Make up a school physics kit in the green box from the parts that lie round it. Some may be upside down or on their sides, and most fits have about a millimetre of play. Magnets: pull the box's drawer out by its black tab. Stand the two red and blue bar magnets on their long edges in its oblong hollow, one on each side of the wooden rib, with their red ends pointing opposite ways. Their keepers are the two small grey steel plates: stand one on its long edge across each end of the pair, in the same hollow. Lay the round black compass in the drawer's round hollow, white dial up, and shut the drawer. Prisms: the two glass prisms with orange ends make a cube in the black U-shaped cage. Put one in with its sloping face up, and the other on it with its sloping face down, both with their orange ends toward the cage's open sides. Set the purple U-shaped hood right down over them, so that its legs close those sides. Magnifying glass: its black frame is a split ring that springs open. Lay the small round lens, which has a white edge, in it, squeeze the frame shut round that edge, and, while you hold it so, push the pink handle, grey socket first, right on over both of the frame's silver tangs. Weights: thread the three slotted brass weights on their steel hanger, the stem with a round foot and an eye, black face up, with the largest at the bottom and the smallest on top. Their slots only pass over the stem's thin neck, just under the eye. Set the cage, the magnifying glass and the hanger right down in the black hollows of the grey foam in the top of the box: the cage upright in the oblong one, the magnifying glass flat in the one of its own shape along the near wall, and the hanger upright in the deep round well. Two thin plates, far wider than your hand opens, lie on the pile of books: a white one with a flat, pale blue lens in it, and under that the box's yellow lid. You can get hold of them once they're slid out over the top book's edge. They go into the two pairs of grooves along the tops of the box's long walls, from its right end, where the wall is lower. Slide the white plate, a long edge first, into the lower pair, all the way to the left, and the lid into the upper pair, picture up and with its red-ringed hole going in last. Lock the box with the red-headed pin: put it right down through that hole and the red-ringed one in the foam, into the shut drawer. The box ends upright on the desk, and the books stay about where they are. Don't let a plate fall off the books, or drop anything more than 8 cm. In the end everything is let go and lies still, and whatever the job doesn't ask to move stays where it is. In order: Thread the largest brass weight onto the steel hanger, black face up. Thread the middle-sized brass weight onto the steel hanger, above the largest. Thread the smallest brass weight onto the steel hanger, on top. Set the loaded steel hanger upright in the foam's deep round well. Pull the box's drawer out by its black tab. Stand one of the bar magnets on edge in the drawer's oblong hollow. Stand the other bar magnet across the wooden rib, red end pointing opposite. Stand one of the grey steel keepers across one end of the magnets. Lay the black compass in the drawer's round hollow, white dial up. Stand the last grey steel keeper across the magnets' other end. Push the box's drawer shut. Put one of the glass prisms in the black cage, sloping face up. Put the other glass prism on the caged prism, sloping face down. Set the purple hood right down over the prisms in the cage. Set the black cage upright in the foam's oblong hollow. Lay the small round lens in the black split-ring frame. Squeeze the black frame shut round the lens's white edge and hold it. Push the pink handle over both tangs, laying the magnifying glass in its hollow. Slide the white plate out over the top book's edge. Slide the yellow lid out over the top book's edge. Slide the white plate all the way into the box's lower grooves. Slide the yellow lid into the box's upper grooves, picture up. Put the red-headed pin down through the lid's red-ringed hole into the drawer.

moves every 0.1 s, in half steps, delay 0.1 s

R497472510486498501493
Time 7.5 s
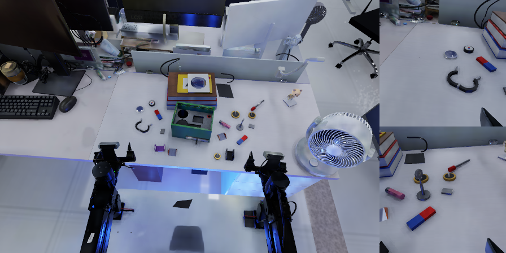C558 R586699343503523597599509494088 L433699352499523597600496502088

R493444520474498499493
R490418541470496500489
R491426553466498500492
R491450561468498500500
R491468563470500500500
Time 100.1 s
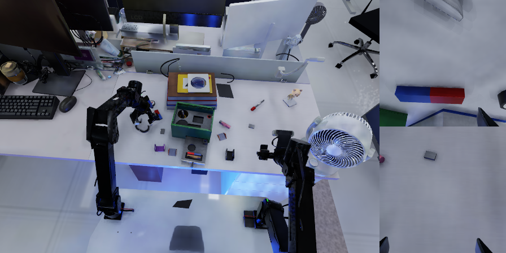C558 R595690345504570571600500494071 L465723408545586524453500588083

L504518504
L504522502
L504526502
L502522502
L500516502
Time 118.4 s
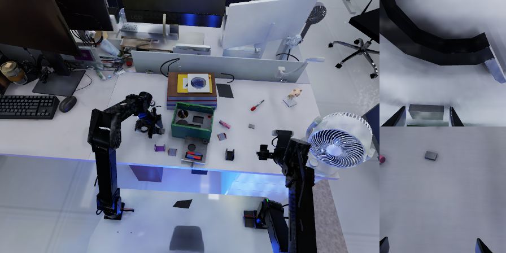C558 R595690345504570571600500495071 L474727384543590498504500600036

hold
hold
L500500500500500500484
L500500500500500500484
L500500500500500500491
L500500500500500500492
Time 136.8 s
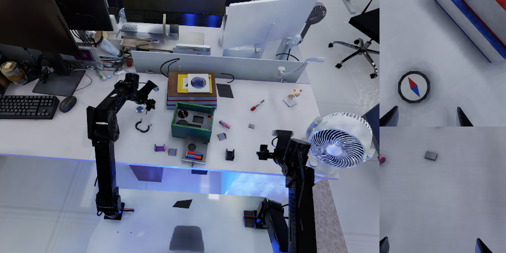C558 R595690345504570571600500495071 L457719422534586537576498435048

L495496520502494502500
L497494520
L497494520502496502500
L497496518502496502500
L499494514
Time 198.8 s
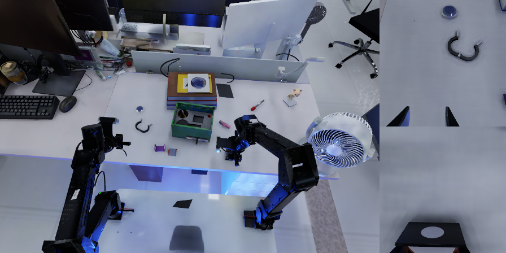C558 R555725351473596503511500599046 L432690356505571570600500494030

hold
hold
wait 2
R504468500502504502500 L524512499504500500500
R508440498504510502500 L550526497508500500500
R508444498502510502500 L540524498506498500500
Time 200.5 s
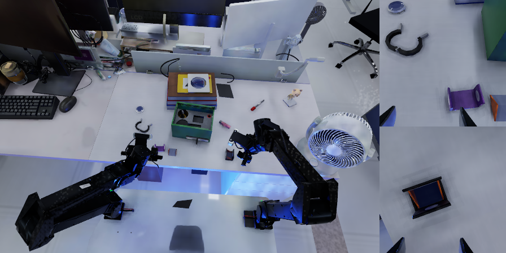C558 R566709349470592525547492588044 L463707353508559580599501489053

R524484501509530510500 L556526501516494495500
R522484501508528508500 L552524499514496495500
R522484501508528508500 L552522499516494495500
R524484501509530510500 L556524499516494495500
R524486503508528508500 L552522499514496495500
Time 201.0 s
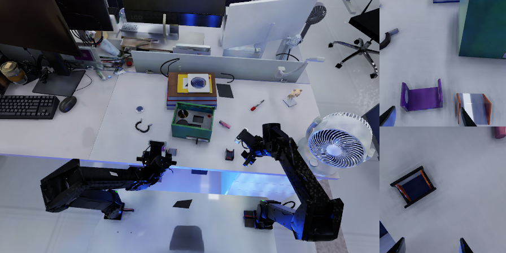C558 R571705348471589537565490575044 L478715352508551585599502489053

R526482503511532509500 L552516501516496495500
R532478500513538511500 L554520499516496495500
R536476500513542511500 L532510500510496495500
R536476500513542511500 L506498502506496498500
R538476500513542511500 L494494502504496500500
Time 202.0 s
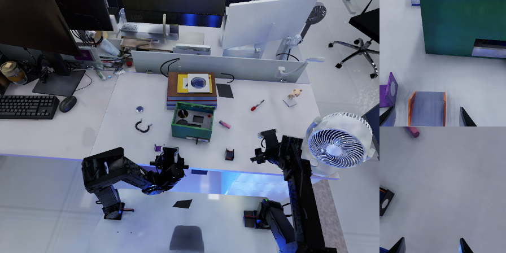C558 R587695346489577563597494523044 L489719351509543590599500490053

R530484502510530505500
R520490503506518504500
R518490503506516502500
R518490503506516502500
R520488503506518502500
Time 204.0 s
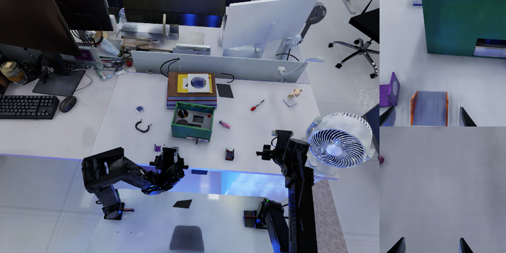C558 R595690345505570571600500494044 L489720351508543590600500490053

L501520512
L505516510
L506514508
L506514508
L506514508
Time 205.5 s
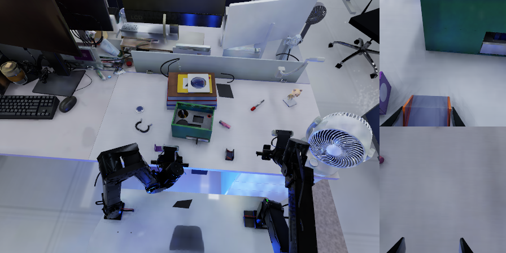C558 R595690345505570571600500494044 L489725355508542590600500491038

L500502498498500500492
L500502498498500500492
hold
hold
hold
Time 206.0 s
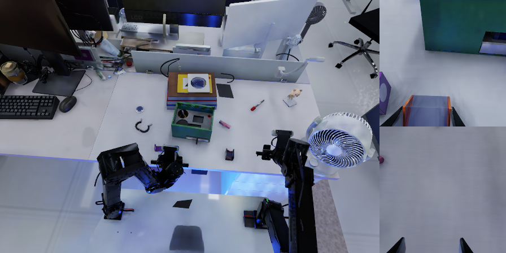C558 R595690345505570571600500494044 L489725355509543590600500491038

hold
R517484481500512500500 L508474500498506502490
R532468462500526500500 L516444499496510504490
R541456450498536500500 L534446500494518508490
R541456448498538502500 L546470500493526514490
R526476463496526502500 L532492498495520512490
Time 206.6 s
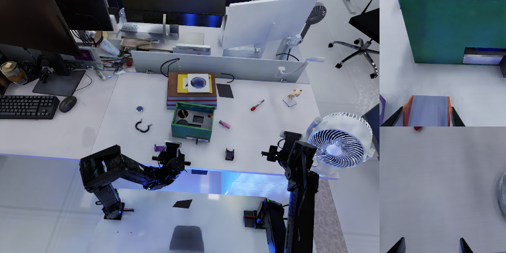C558 R601684339516569571597500478044 L493718355515547587598502482038

R524480465496522502500 L536490500495522512490
R530472460498526502500 L548484504493528512490
R521476473500520500500 L562480503491534513490
R505492488498508500500 L560482503491534514490
R500502494 L560484501491536514490
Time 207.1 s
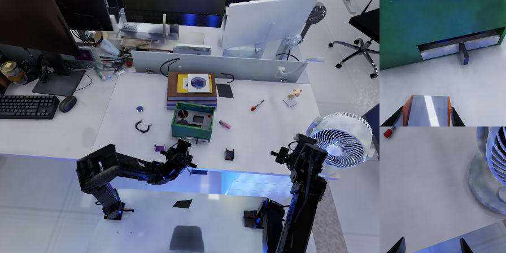C558 R607678332528569566592500461044 L504717354528557577591510459038

L558484501491536514490
L560486499491536516490
L560486499491536516490
L558486499491536514490
L558488501491536514490
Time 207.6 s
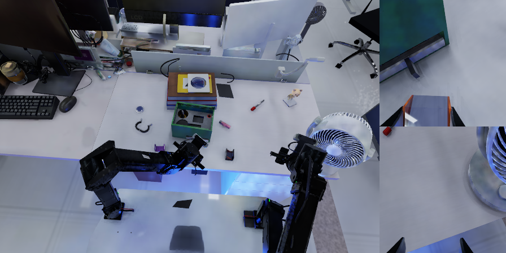C558 R606678332528570566592500460044 L519715353541570558571515431038

L560486501491536514490
L560486499491536514490
L558486497491536514490
L558486497491536514490
L558486497491538514490
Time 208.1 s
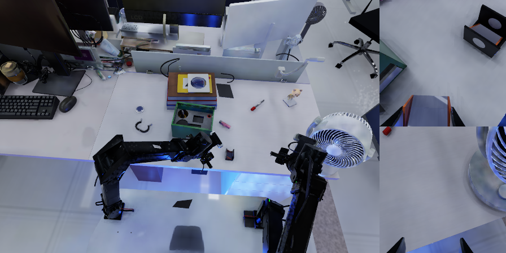C558 R606678331528570565592500460044 L532714352546580540549514414038

L556486497491538514490
L556486497491538514490
L556488497491536514490
L556486495491536514490
L552488493489536515490
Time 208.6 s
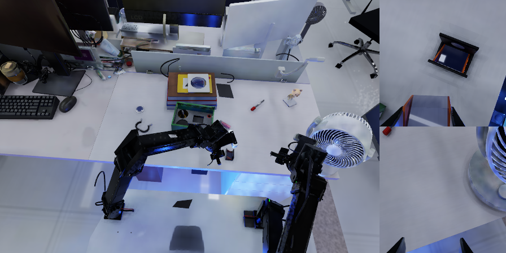C558 R606678331528570565592500460044 L545712352543588519522510403038

L532490492492526508490
L526492493494522508490
L532490496496522506490
L534488496496520506490
L524492493496518506490
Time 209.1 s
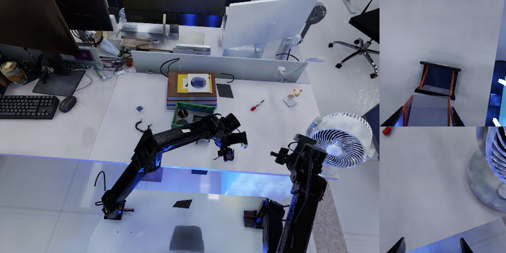C558 R606678331528570565592500460044 L553711351538593505502505400038

L518498495496514504490
L516500497496512502490
L516504497498510500490
L516502497498510500490
L518502499498510500490
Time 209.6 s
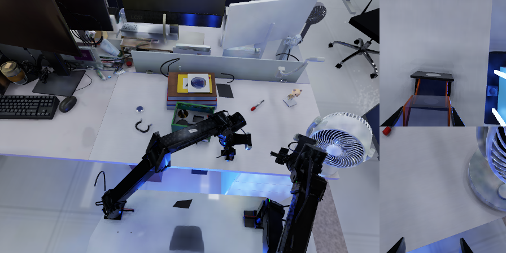C558 R606678331528570565592500460044 L557712350533594498493501400038

L514500497500508500490
L506498498
L506492500
L508490502
L508490502
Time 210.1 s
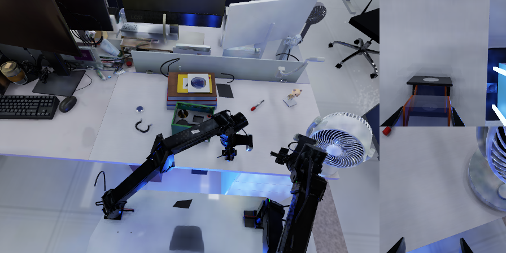C558 R606678331528570565592500460044 L557713350531595496490499401038

L508490502
L508492500
L506496500
hold
hold
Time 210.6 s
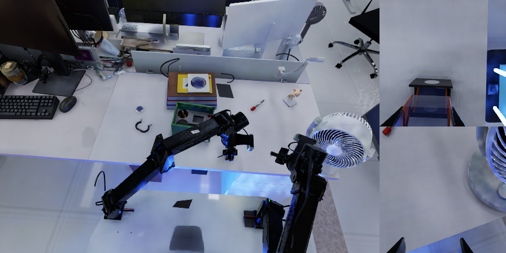C558 R606678331528570565592500460044 L558712350533594497489500401038

hold
L502504500
L502508500500502498490
L500514500
L500510500
L500498504
L502498504
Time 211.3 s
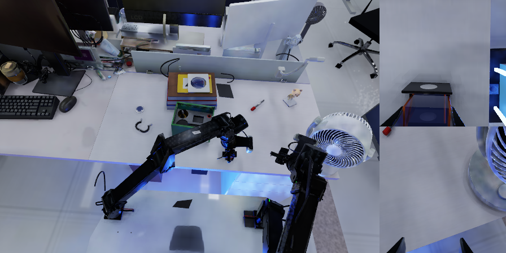C558 R606678331528570565592500460044 L558716350532595496488500401038

L502502504
hold
L500502502
L500508500
L500504500
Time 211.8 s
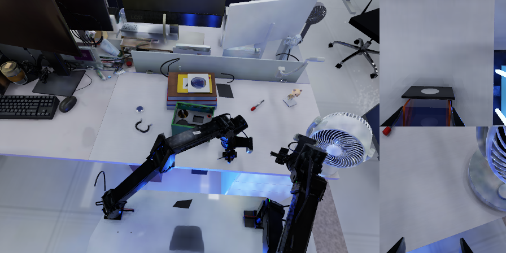C558 R606678331528570565592500460044 L559718350533594496488500401038

L502502502
L504504502
L502504500
hold
hold
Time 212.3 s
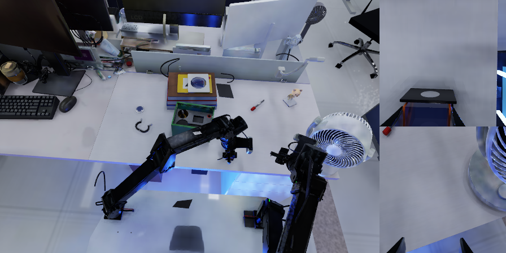C558 R606678331528570565592500460044 L559720350534594497488501401038

L500506500
L500510500
L498512500
L498514500
L500506500
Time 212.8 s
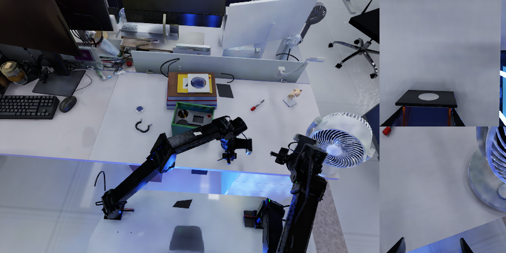C558 R606678331528570565592500460044 L559722350534594496488501401038

L500500500
L500500500
hold
hold
hold
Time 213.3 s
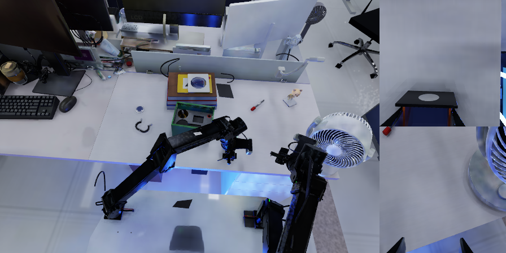C558 R606678331528570565592500460044 L560722350534594496488501401038

hold
L498500500500500500514
L498500500500500500507
hold
hold
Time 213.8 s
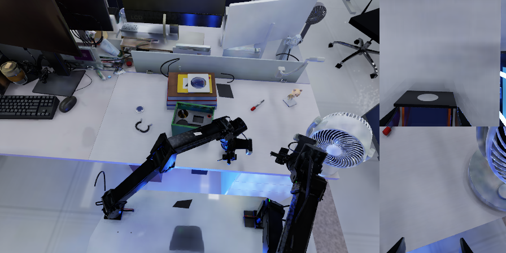C558 R606678331528570565592500460044 L560722350534594496488500401045

hold
hold
hold
hold
hold
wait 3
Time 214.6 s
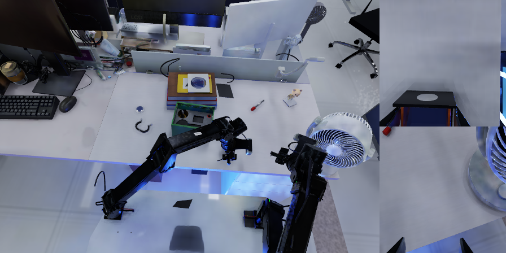C558 R606678331528570565592500460044 L560722350534594496488500401044

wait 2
L484470501502502502500
L470440502504506504500
L446444505511516509504
L428468506517526515500
L420492506519532521500
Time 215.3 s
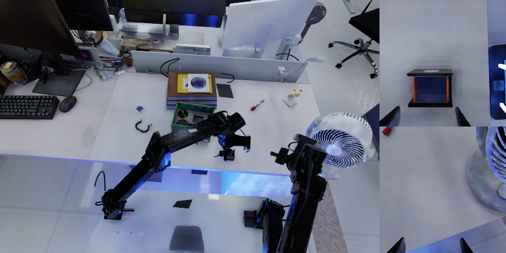C558 R606678331528570565592500460044 L553713350532595498481504402046

L422500508519534523500
L426500506521534521505
L426502506521534521505
L428500510521534519500
L429502512521534519500
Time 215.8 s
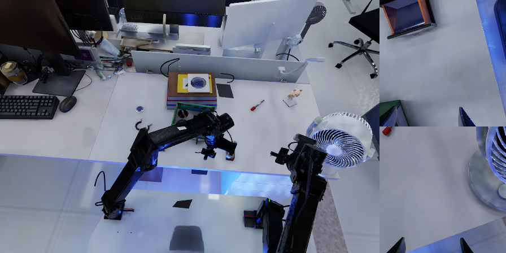C558 R606678331528570565592500460044 L535712351517598506455513411052

L428502510521534519505
L431504512523534519505
L431504512523532521507
L431506512523532521505
L429506512521534521500
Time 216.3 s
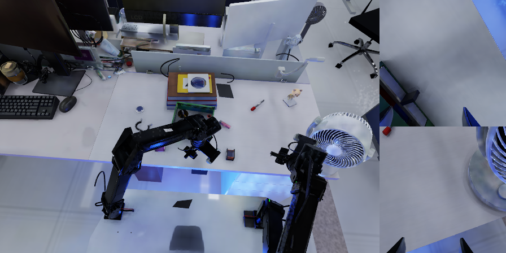C558 R606678331528570565592500460044 L517712353506598520432518429059

L429506512521534521500
L429506514521534521500
L431508514521534521500
L431508514521534521500
L431508514521534521500
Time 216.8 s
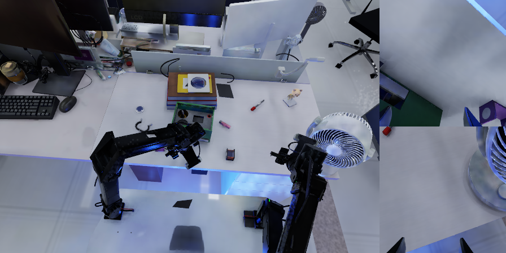C558 R606678331528570565592500460044 L500713354499594534414516453060

L433508514521534521500
L433510512521532521500
L458508510515522515500
L464508510513518513500
L462510508513518513500
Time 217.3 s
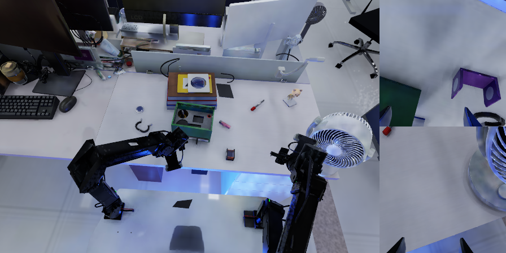C558 R606678331528570565592500460044 L485714356498588547404511475060

L458510508511518515500
L472506507509514512500
L478506507509512510500
L478508505507510510500
L478508505507508510500
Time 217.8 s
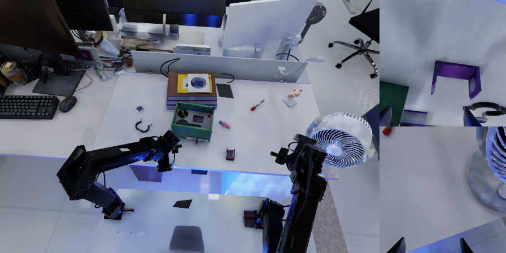C558 R606678331528570565592500460044 L478716357498584554401506488060

L480506505504508508500
L482506505504508508500
L484506503504506508500
L484506503504506506500
L486506503504504506500
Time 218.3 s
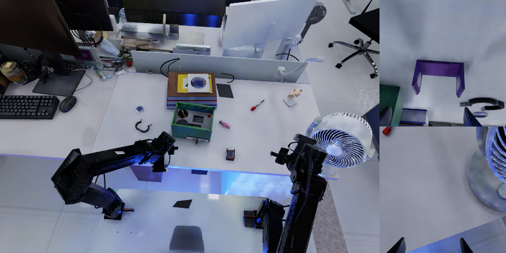C558 R606678331528570565592500460044 L474716358499582557400502494060

L492504502
L496504502
L496504502
L496504502
L496504502
